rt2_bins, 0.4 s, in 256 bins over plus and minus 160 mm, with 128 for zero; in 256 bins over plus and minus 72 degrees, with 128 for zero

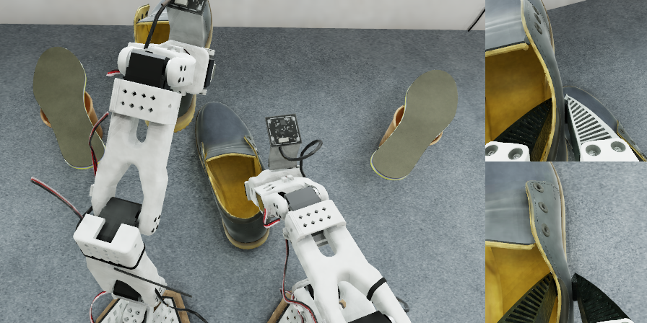R 192 -58 69, 51 15 -85, 22 -97 -5, 7. L 288 41 192, 64 -17 -75, -25 -97 0, 4. Camera -6 2 549, 42 -3 -91, 2 -100 4

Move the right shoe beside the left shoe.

0 178 83 139 127 129 100 255 131 121 87 129 126 125 255
